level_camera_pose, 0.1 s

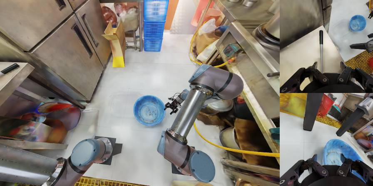R 273 1011 323, -61 63 -49, -79 -47 38, 88. L -888 296 301, 0 100 0, 81 0 -59, 87. Camera 1208, -3 87 50, 100 4 0
R568753331439563451421453538088 L278574325500600500581500441087

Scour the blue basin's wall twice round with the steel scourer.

L276575319491599495576504435087
